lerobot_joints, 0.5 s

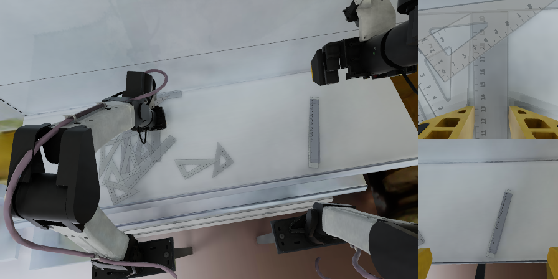R joints -13 76 97 -83 -5 -11, 271 -283 309, 47 -2 -88, -1 -100 1, 94. L joints -14 107 60 -22 -4 -11, 383 155 13, 36 -1 -93, -3 -100 0, 27. Camera 0 -2 711, 39 -1 -92, -15 -99 -6
{"right_j1.pos": -13.1, "right_j2.pos": 75.9, "right_j3.pos": 96.6, "right_j4.pos": -83.4, "right_j5.pos": -4.7, "right_j6.pos": -11.1, "right_grip.pos": 100, "left_j1.pos": -13.7, "left_j2.pos": 106.7, "left_j3.pos": 59.6, "left_j4.pos": -22.3, "left_j5.pos": -3.8, "left_j6.pos": -11.4, "left_grip.pos": 28}

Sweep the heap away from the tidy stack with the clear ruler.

{"right_j1.pos": -13.1, "right_j2.pos": 75.9, "right_j3.pos": 96.6, "right_j4.pos": -83.4, "right_j5.pos": -4.7, "right_j6.pos": -11.1, "right_grip.pos": 100, "left_j1.pos": 0.0, "left_j2.pos": 106.2, "left_j3.pos": 56.4, "left_j4.pos": -21.8, "left_j5.pos": 0.6, "left_j6.pos": 2.8, "left_grip.pos": 22}
